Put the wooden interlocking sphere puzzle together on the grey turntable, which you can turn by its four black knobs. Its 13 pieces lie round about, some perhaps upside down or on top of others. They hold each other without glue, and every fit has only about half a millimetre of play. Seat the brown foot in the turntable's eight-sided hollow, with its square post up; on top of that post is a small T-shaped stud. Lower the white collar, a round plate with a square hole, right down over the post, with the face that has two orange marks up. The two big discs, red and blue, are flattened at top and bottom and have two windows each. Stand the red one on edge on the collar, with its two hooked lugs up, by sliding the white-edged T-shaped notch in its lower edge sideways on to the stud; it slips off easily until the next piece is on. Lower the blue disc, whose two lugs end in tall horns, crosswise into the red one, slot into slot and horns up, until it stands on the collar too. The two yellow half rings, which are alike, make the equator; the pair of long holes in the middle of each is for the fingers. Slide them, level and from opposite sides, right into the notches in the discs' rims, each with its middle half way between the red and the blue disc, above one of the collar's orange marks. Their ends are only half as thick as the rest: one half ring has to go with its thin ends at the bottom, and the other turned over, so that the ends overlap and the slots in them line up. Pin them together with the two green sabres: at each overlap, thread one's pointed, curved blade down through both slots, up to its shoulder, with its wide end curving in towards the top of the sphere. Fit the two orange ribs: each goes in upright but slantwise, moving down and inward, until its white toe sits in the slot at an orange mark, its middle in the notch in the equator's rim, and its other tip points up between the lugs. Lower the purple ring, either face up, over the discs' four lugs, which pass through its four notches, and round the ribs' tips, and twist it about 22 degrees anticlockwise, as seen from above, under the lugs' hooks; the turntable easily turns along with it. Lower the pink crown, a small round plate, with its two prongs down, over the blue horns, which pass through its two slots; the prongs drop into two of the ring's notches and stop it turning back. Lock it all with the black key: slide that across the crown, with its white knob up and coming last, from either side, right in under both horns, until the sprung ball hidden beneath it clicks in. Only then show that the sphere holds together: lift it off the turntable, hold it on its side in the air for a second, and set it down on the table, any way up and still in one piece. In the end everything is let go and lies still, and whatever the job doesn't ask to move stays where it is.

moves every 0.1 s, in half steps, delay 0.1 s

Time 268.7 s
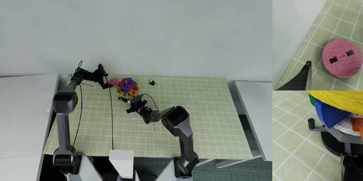C556 R498731381456554571585500553013 L460724421568566531541502409100

L501504496
L500502497
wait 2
R488500493499508502500
R475502487499514502500
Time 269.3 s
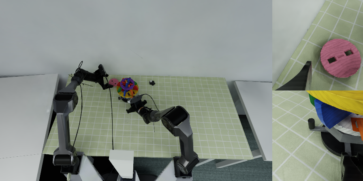C556 R498731381456554571585499553013 L460725421568567531540501409100

R463502485499522502500
R456502487500524500500
R458502491500522500500
R464502496500520500500
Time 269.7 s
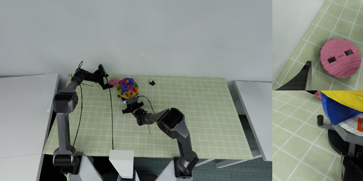C556 R491731380465554576591500542013 L460725421568567531540501409100

R470502499500518500500
R481502497500512500500
R484502500500510500500
R484502500500508500500
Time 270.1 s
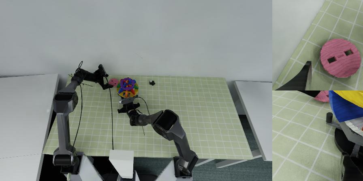C556 R488731380471555579594500535013 L460725421568567531540501409100

R479502501500510500500
R479500501500510500500
R479500501500510500500
R486500499500508500500
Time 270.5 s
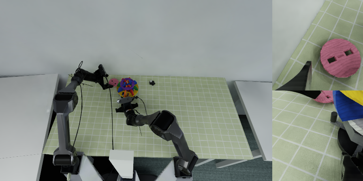C556 R485731381475555580596500530013 L460725421568567531540501409100

R490500497
R493500496
R494500495
R494500495
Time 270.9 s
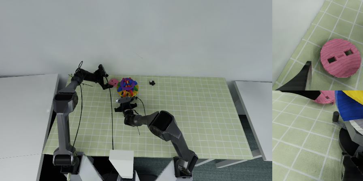C556 R485731382477555580596500528013 L460725421568567531540501409100

R494500495
R494500495
R495500496
R495500496
